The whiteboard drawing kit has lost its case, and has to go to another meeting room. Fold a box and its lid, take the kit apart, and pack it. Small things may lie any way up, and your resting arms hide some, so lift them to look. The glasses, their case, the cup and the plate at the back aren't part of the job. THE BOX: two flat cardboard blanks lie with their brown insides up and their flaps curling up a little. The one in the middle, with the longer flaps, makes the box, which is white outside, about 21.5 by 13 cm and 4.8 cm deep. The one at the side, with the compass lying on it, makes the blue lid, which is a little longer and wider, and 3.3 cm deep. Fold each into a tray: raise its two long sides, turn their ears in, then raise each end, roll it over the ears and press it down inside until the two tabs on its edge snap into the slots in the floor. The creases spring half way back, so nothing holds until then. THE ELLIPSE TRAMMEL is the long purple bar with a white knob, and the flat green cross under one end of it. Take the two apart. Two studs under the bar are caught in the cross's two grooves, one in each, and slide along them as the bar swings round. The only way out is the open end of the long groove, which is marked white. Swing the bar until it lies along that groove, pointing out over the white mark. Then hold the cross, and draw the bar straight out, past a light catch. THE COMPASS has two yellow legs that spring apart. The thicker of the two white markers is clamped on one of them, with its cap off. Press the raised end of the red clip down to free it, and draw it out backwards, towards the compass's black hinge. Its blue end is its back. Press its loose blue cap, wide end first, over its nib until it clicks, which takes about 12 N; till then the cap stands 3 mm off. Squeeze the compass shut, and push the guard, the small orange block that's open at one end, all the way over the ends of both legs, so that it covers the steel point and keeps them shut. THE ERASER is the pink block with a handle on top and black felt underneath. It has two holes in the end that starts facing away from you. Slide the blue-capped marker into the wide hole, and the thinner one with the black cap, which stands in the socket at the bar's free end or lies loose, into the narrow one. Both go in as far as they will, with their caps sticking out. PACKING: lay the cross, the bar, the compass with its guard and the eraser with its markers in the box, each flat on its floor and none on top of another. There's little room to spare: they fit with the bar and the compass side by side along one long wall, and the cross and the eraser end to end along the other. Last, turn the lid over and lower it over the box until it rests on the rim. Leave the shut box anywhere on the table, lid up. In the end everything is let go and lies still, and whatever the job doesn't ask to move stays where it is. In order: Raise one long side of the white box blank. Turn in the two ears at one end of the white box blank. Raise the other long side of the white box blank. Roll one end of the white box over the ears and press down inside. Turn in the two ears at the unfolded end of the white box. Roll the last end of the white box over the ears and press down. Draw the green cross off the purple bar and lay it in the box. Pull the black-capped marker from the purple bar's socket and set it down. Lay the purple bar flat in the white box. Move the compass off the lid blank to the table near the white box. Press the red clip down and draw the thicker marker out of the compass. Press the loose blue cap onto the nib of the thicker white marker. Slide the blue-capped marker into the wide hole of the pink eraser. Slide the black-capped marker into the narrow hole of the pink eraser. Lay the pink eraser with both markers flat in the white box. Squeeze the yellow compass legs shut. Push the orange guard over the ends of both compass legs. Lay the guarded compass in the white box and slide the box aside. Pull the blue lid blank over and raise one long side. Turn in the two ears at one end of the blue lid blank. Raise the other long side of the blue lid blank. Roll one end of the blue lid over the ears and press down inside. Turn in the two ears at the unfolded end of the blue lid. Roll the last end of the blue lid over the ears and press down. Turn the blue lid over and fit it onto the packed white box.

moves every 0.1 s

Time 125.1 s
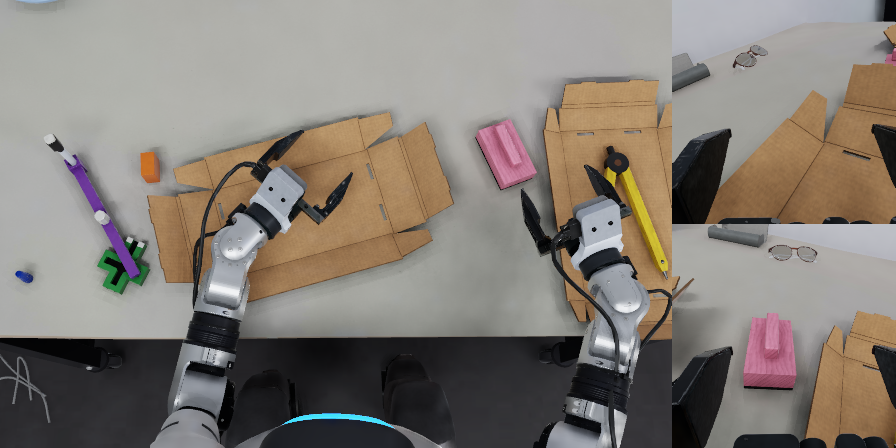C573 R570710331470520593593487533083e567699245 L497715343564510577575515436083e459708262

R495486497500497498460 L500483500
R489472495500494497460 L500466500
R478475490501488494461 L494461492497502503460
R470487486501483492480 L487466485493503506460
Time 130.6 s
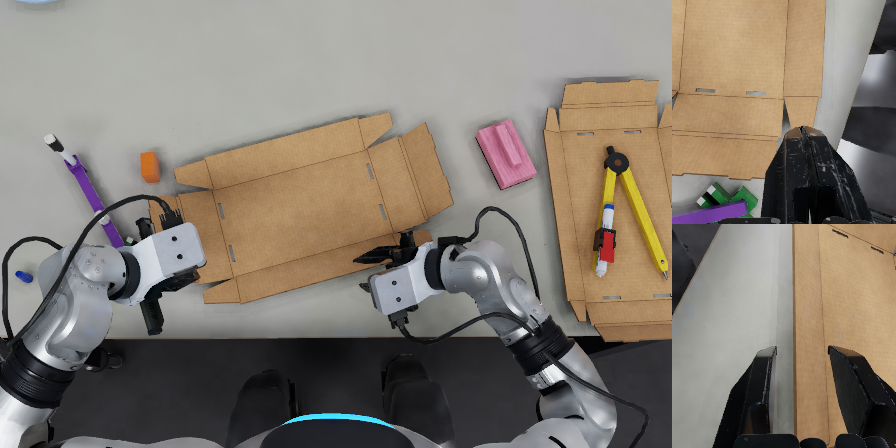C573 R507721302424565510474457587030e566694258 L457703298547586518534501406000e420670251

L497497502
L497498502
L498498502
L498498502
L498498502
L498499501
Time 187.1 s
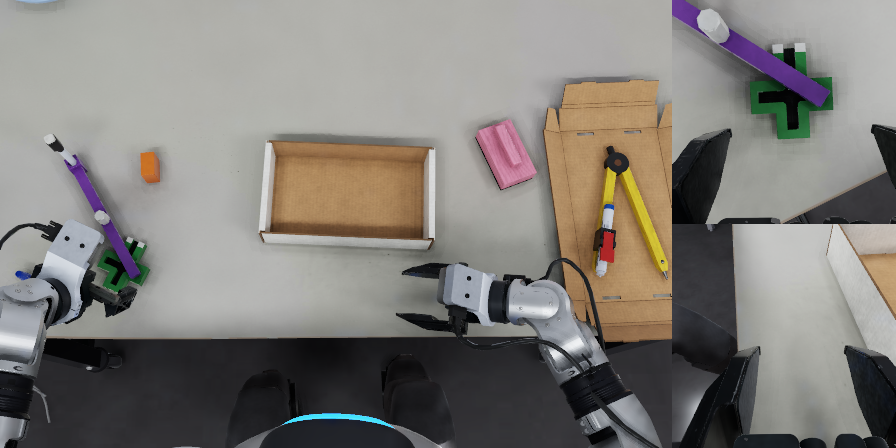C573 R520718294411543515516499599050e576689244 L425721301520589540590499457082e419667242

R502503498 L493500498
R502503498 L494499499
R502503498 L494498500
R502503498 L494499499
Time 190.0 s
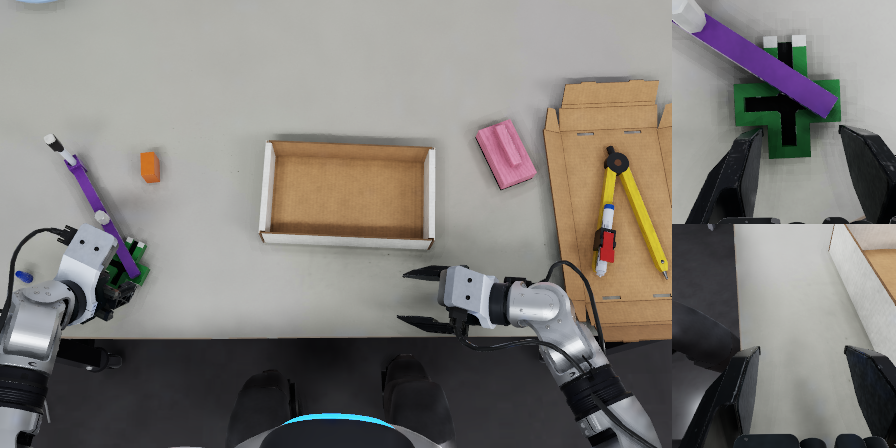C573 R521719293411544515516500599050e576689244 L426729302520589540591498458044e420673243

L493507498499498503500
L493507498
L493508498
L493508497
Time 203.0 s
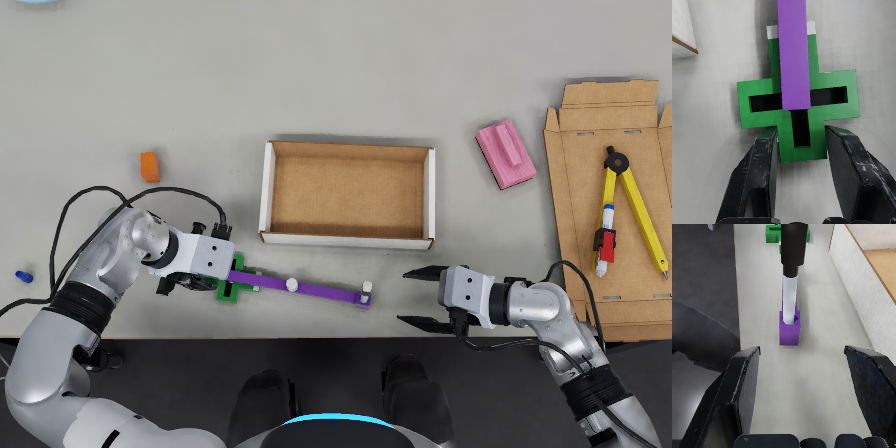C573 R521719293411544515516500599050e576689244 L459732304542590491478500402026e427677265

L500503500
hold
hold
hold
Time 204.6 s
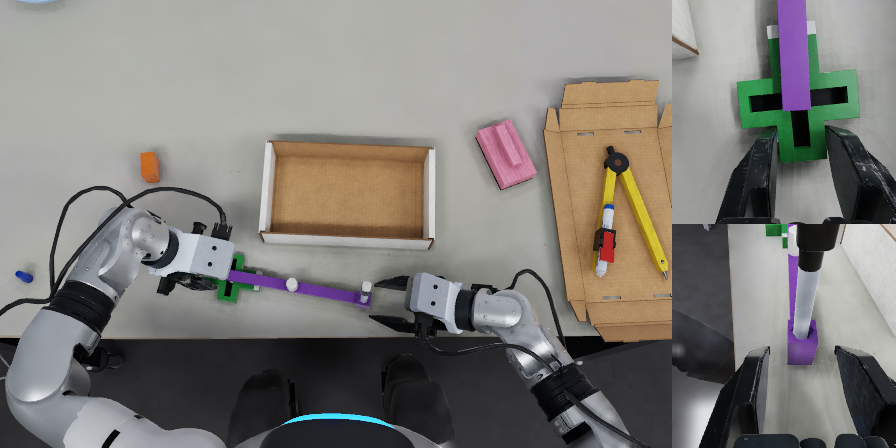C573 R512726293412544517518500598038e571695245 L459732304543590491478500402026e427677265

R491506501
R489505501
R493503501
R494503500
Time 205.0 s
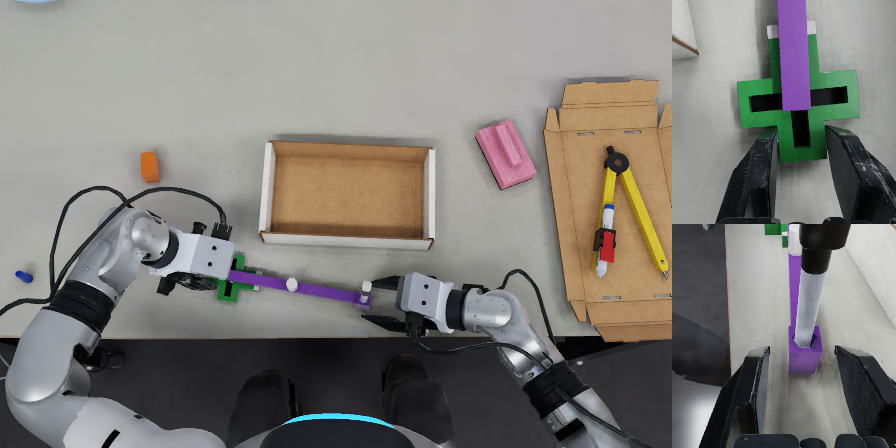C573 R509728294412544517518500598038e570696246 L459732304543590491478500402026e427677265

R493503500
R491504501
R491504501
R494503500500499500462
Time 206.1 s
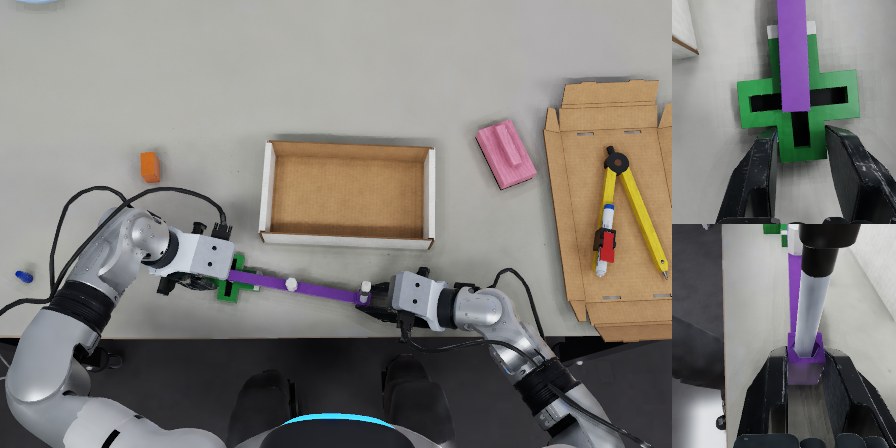C573 R507729294412544516518500598018e569697247 L459732304543590491478500402026e427677265

R498500499
hold
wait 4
L500500500499501500490
L500498500499502500490
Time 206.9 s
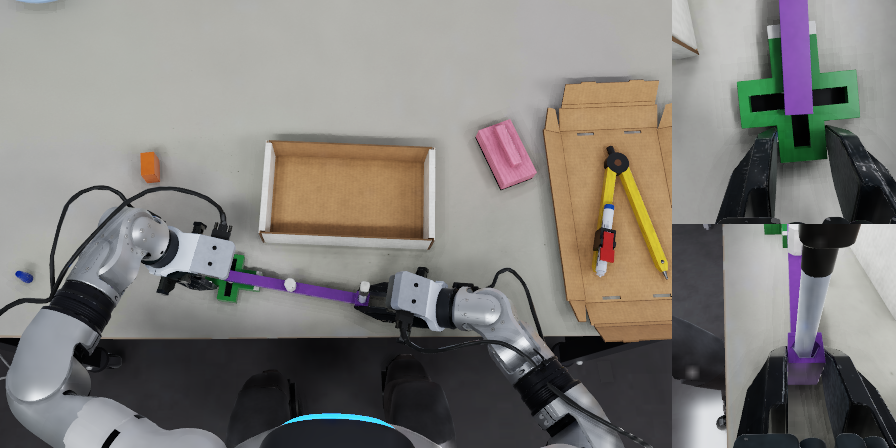C573 R507729294412544516518500598018e569697248 L459732304543590490478500402026e427677266

L496498501
L491499501
L488499503
L486498503
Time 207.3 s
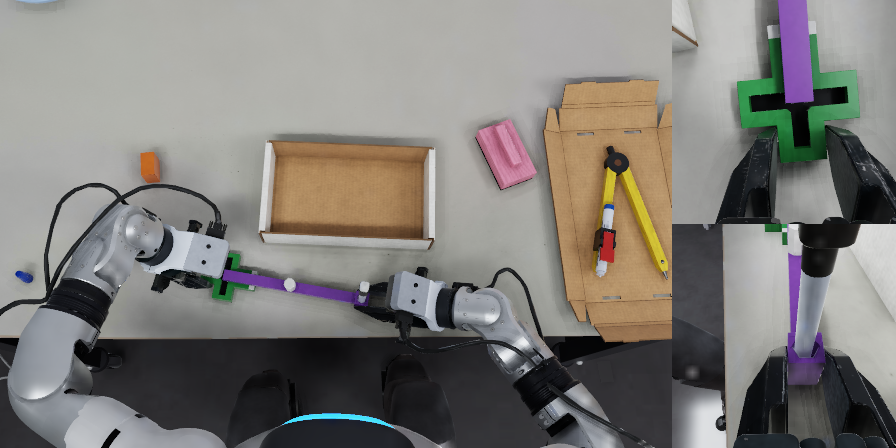C573 R507729294412544516518500598018e569697248 L457732305543590490476500403026e428677266

L485498503
L485498502
L484499503
L485498503
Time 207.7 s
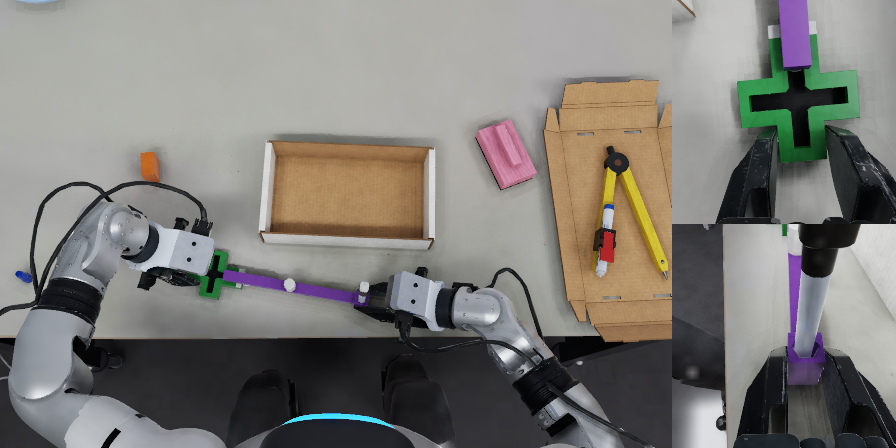C573 R507729294412544516518500598018e569697248 L452732306543590490476500403026e428677266

L484498502
L485499502
L486499502
L487498502e501494504
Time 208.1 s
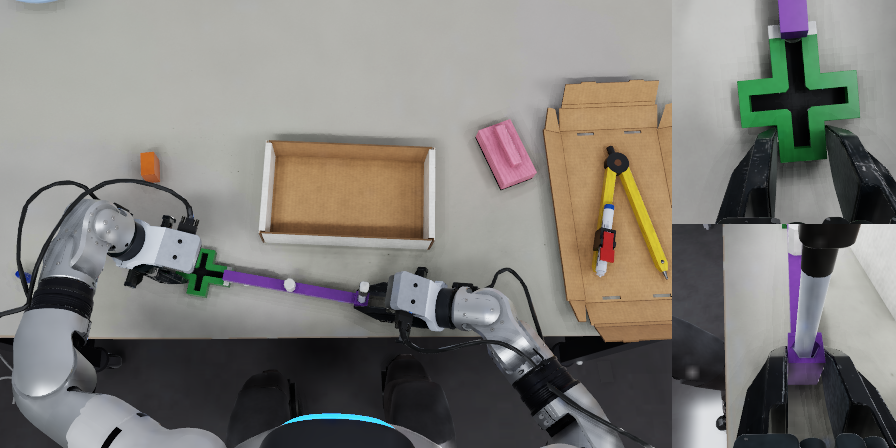C573 R507729294412544516518500598018e569697248 L448732307543590490476500403026e428678267

L488498502e501493504
L490499500
L491499500
L491499501
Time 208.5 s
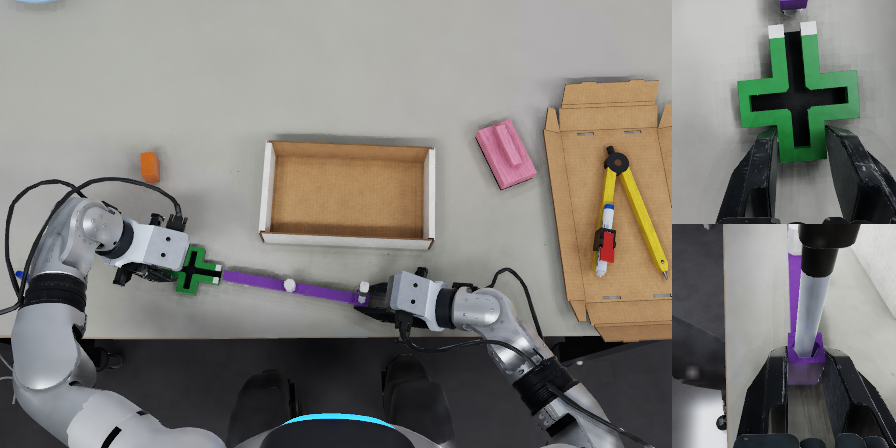C573 R507729294412544516518500598018e569697248 L445732307543590490477500403026e429676268

L493499501
L496499501
L498498500
L499498499
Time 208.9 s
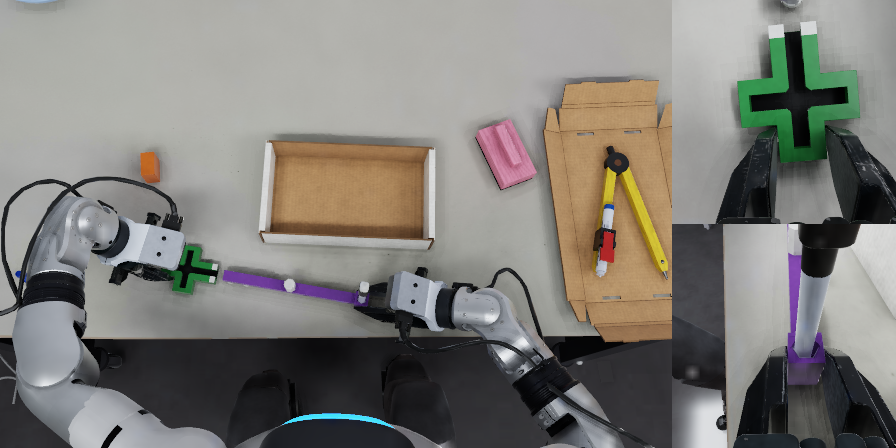C573 R507729294412544516518500598018e569697248 L444732307543590490477500403026e429677269

L499498499
L498499500
L498499500
L498499500
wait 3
L499482500
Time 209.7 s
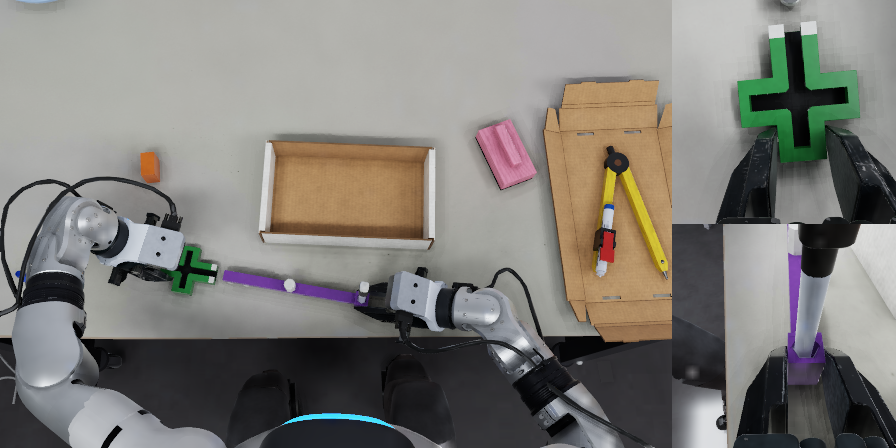C573 R507729294412544516518500598018e569697248 L443731307542590490477500403026e429676268

L500466500
L504456501
L510456502
L523471505
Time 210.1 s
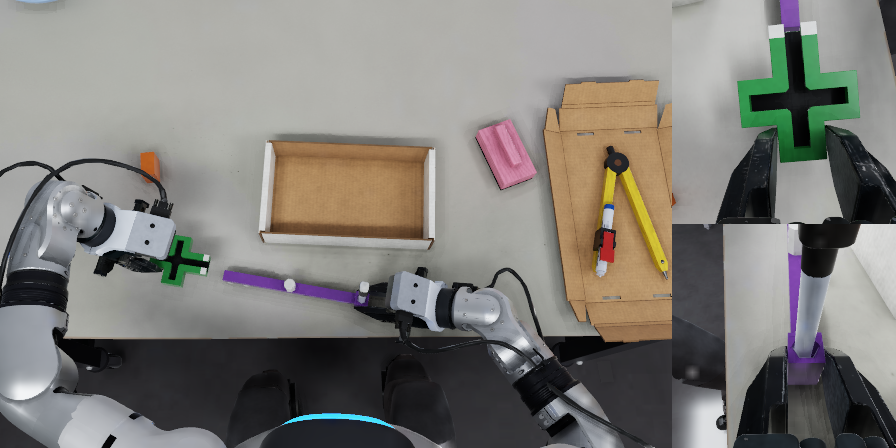C573 R507729294412544516518500598018e569697248 L444718308542590490477500403026e427670267

L534485508500499498490
L532494508
L533497509501498499490e505492509
L536499510501497500490e507492512
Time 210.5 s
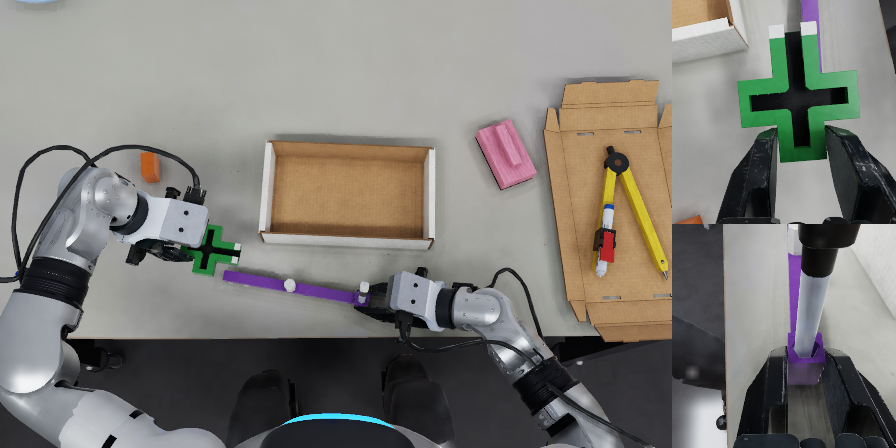C573 R507729294412544516518500598018e569697248 L456715310543590491478501403026e428667269

L532501506
L532504506
L535501509500498500490
L532499509
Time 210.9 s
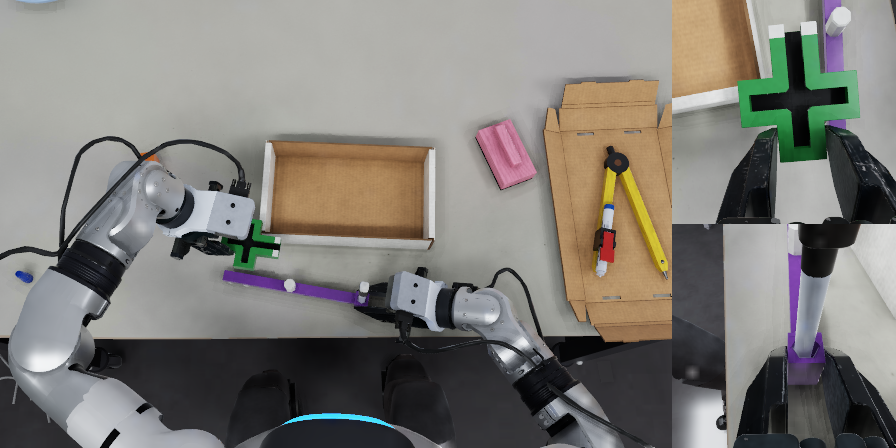C573 R507729294412544516518500598018e569697248 L468716312543590490479499402026e432667274

L531499509500497500490
L535498511
L531498510
L530498510501497500490
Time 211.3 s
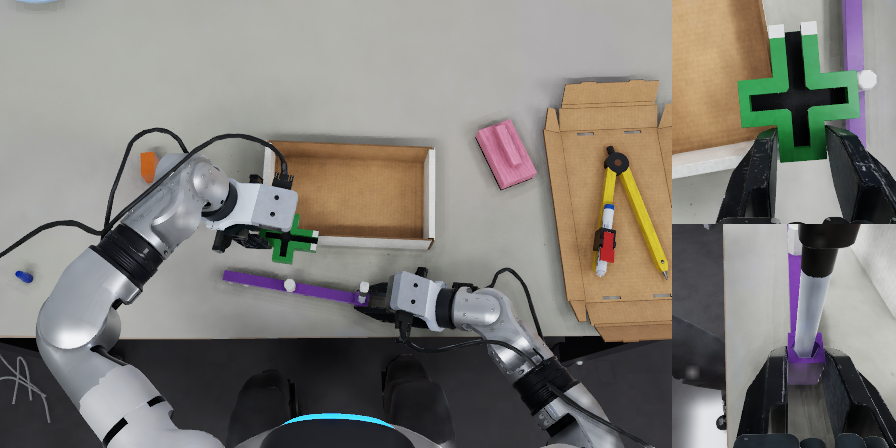C573 R507729294412544516518500598018e569697248 L480716314543590490480499402026e438668279

L533498511501496500490
L530497510501497500490
L531497511
L533497513501497500490
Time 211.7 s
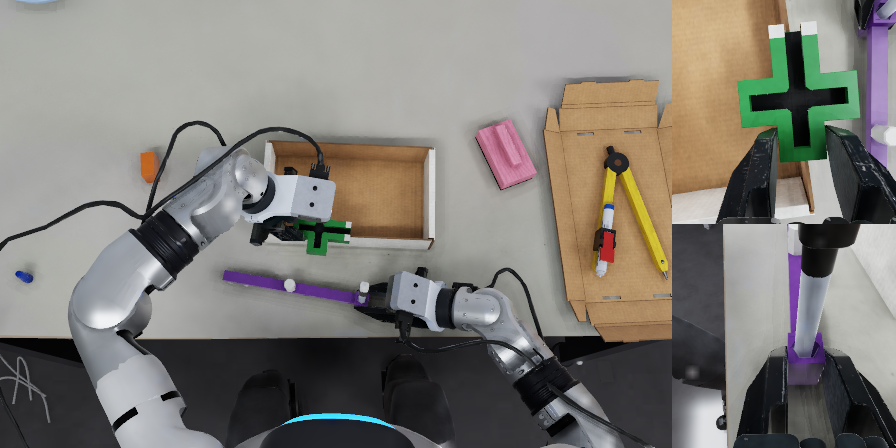C573 R507729294412544516518500598018e569697248 L489716317543590491483498402026e444668283

L530497511502497500490
L528497512502496500490
L529497512501497500490
L530497512
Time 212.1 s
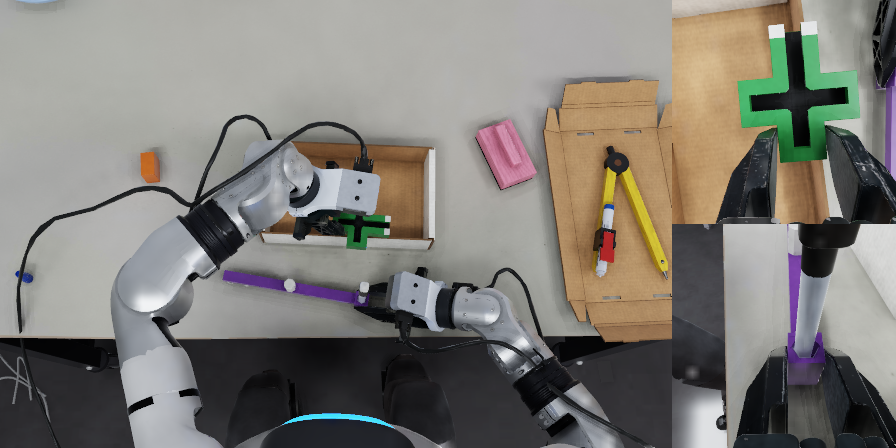C573 R507729294412544516518500598018e569697248 L504716319544590491484498401026e455669288

L516497509
L512497508
L514497507
L515497507
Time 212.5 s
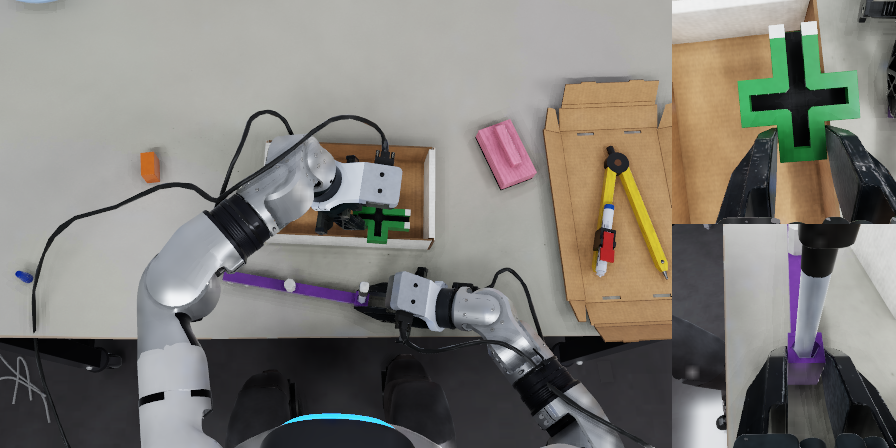C573 R507729294412544516518500598018e569697248 L509716320544589492486498401026e462669289

L512497507502499500490
L510497506
L509496505
L509496505
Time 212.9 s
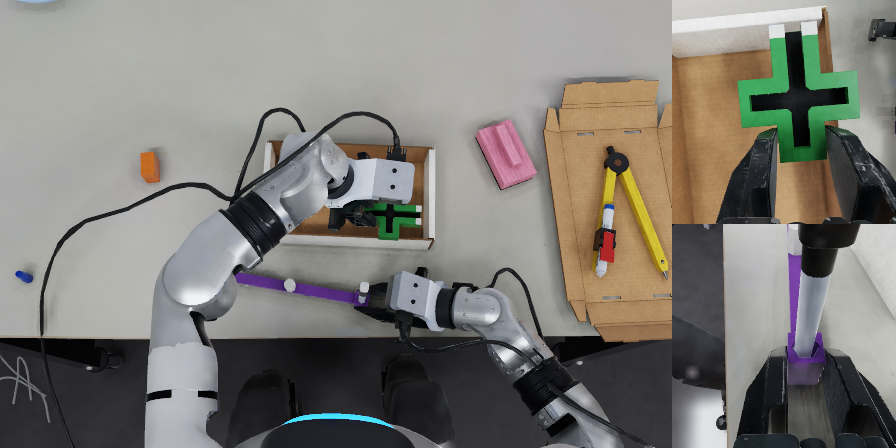C573 R507729294412544516518500598018e569697248 L513717322544589492487498401026e466669289

L509496505
L509496505
L506496504
L503497503
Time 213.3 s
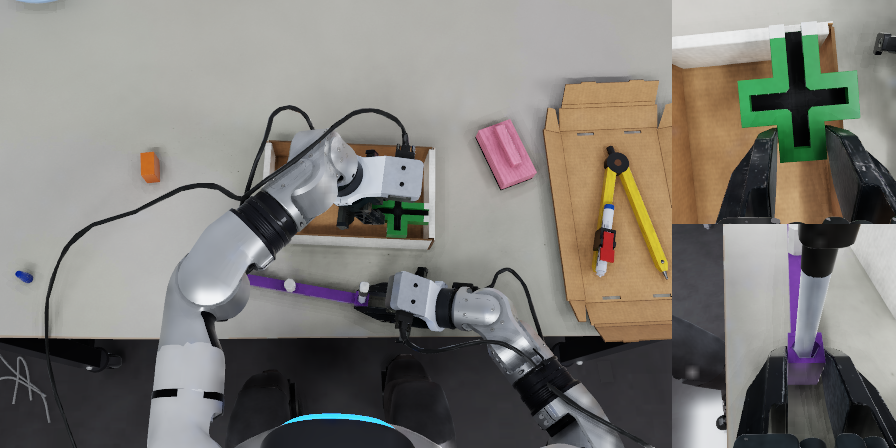C573 R507729294412544516518500598018e569697248 L515716322545589492487498401026e469669289

L501497502
L502497501
L502497501
L502497502
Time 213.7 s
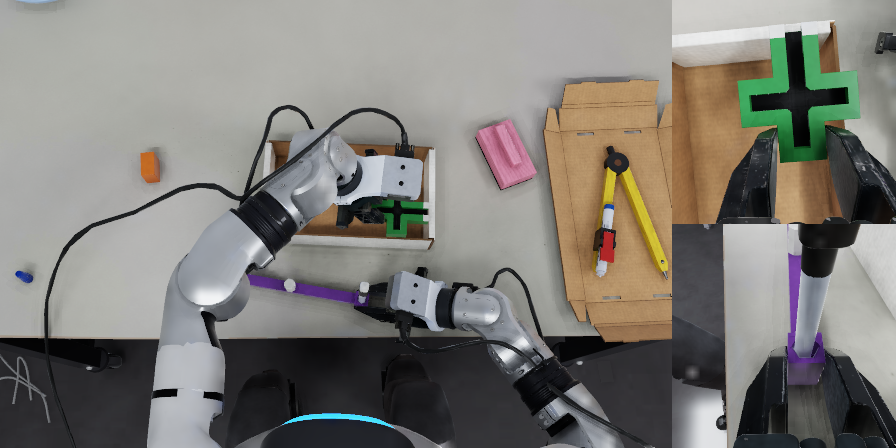C573 R507729294412544516518500598018e569697248 L515716322544589493487498401026e469669289

L501497502
L501497502
L502496501
L501497502
L501497502
L501497502
L501497502
L501497502
L501497502
L501497502
L501497502
L501497502
L501498501
hold
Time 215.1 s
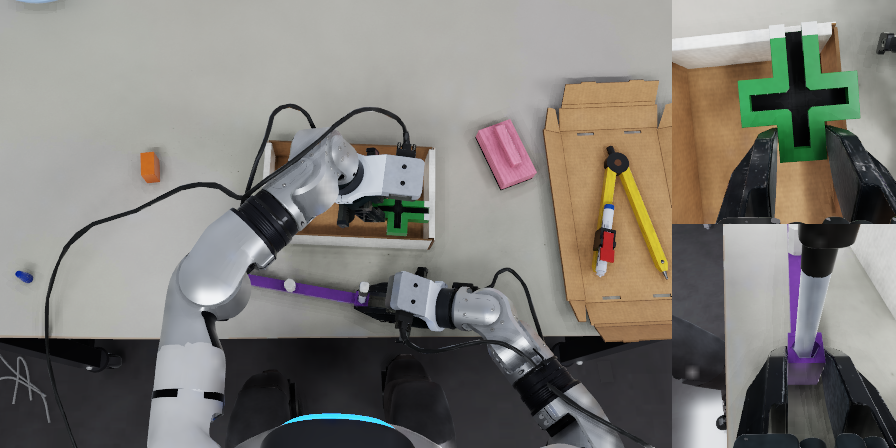C573 R507729294412544516518500598018e569697248 L515716323544590493487499401026e469669289

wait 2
L498502503500499500490
L496504506500498500490
L496513505
L497522502
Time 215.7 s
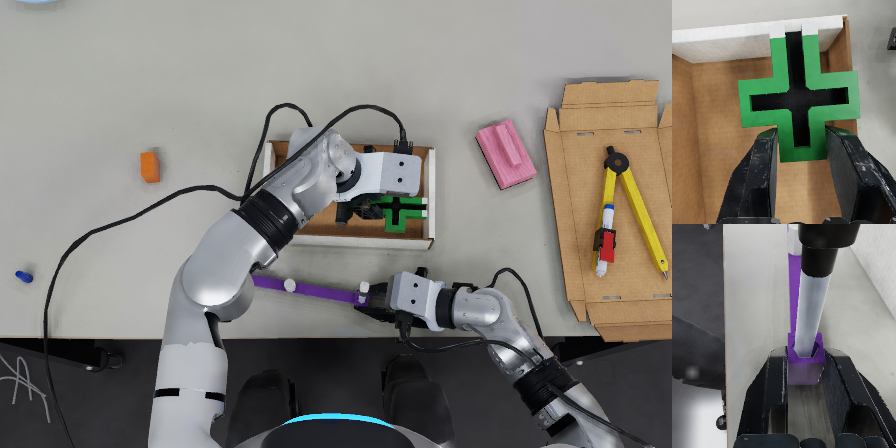C573 R507729294412544516518500598018e569697248 L514718324544589494488499401026e470670289

L501524499
L503521497
L504518496
L503516496
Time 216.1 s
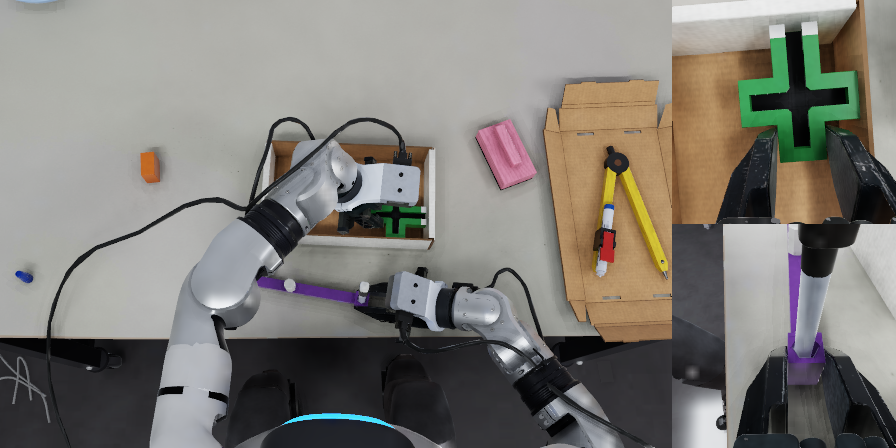C573 R507729294412544516518500598018e569697248 L515725323545589494489499401026e472674288

L503511496
L500510498
L500510499
L500511499
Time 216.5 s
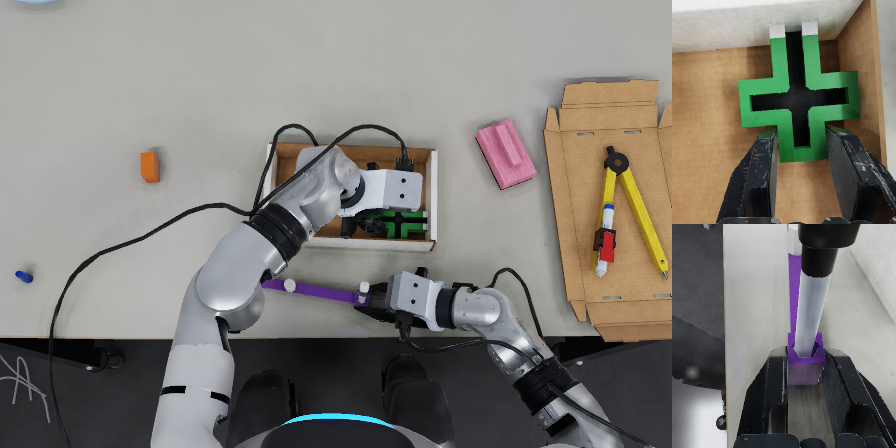C573 R507729294412544516518500598018e569697248 L516728323545589494489499401026e473675287

L499511499
L498511499
L499511499
L499509499
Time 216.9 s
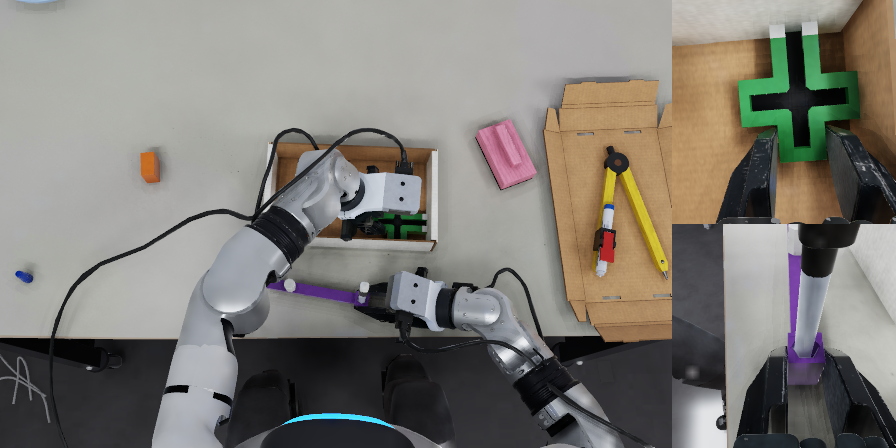C573 R507729294412544516518500598018e569697248 L516730323545589494489499401026e474677287

L498506499
L498504499
L499503498
L499503498
L499503498
